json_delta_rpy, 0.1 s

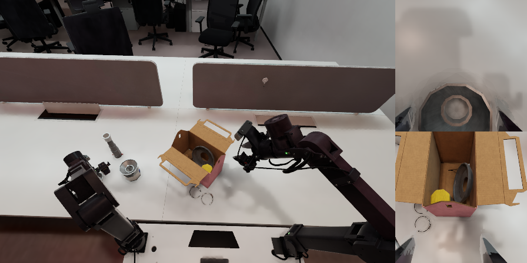R 241 -77 300, 39 54 -75, 81 -59 0, 60. L 244 555 36, 30 31 -90, 72 -70 0, 76. Camera -100 75 817, 64 0 -77, 2 -100 2

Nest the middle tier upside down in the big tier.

{"left": {"grip": 0.61}}
